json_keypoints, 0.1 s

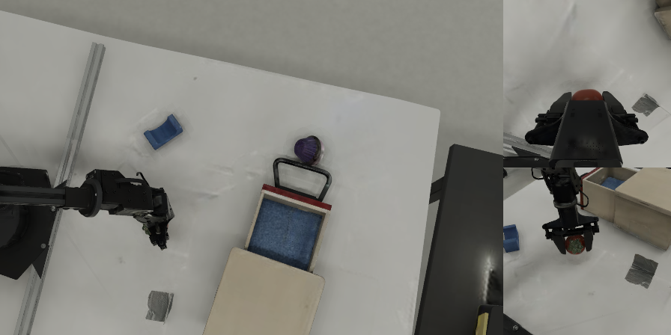R 253 54 52, 1 -11 -99, 62 -78 9, 38. Camera 427 -8 1030, -4 19 -98, 97 24 0
{"arm": {"points": [251.6, 67.0, 171.1, 234.9, 77.2, 49.1, 270.8, 31.3, 54.4]}}

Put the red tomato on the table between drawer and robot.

{"arm": {"points": [254.2, 66.4, 156.0, 247.4, 60.3, 36.0, 259.5, 44.5, 37.8]}}
